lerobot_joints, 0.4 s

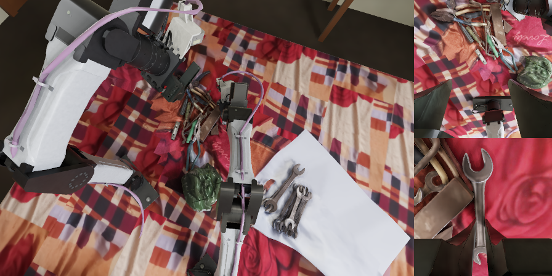R joints 41 152 134 -42 -9 -18, 440 180 16, 28 45 -85, 88 -48 3, 12. L joints 10 85 109 -85 4 10, 280 275 322, 48 1 -88, -1 -100 -2, 87. Camera 155 4 756, 21 22 -95, 73 -68 0
{"right_j1.pos": 41.5, "right_j2.pos": 151.7, "right_j3.pos": 134.4, "right_j4.pos": -41.6, "right_j5.pos": -8.7, "right_j6.pos": -18.0, "right_grip.pos": 14, "left_j1.pos": 10.2, "left_j2.pos": 85.2, "left_j3.pos": 109.1, "left_j4.pos": -85.3, "left_j5.pos": 4.2, "left_j6.pos": 10.3, "left_grip.pos": 100}

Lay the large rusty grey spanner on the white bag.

{"right_j1.pos": 38.0, "right_j2.pos": 139.0, "right_j3.pos": 126.8, "right_j4.pos": -45.9, "right_j5.pos": -7.3, "right_j6.pos": -15.4, "right_grip.pos": 0, "left_j1.pos": 5.0, "left_j2.pos": 81.1, "left_j3.pos": 98.3, "left_j4.pos": -79.3, "left_j5.pos": -1.4, "left_j6.pos": -0.5, "left_grip.pos": 35}
